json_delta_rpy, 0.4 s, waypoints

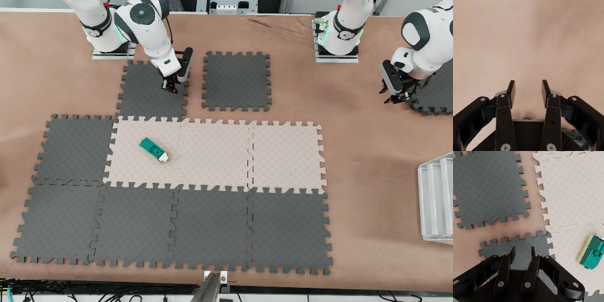R 288 -174 111, 3 8 -100, 98 -22 1, 42. L 313 649 96, 0 -4 -100, -97 -26 1, 42. Camera 872 45 1041, -32 -2 -95, -2 100 -1

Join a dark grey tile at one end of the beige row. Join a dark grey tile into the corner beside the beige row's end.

{"right": {"position": {"x": -21.7, "y": 82.2, "z": -5.9}, "rotation": {"roll": 2.0, "pitch": 0.2, "yaw": 12.9}}, "left": {"position": {"x": -40.7, "y": 76.5, "z": 2.1}, "rotation": {"roll": -0.2, "pitch": -0.7, "yaw": 25.9}}}
